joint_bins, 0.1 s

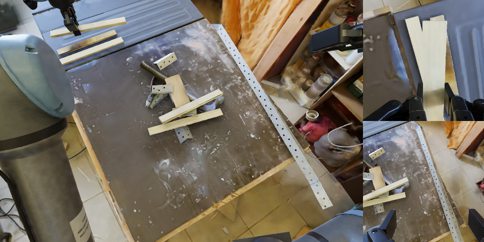R joints -73 -53 -112 -77 82 15, 369 -347 439, 49 -1 -87, -2 -100 -1, 87. L joints -84 -135 -60 -75 87 -94, 791 219 113, 0 -5 -100, 99 16 0, 27. Camera 91 -13 779, 43 -11 -90, -13 -99 6

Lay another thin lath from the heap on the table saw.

128 128 128 128 128 128 255 130 118 141 126 129 120 1
